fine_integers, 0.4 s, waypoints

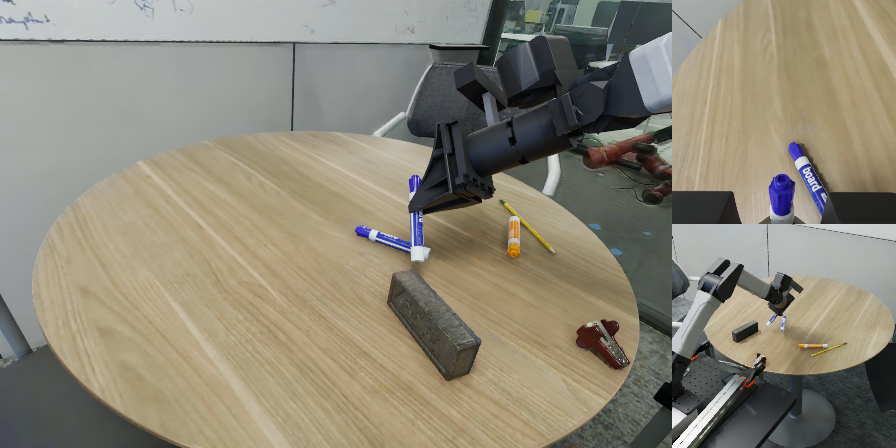R 597 34 89, 74 32 -60, 3 -90 -44, 15. Camera 268 403 334, 71 -50 -51, -53 -84 8
59745,3377,8857,-24690,2153,-10958,1451

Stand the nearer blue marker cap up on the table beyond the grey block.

60885,7981,10857,-21640,-3522,-14242,0
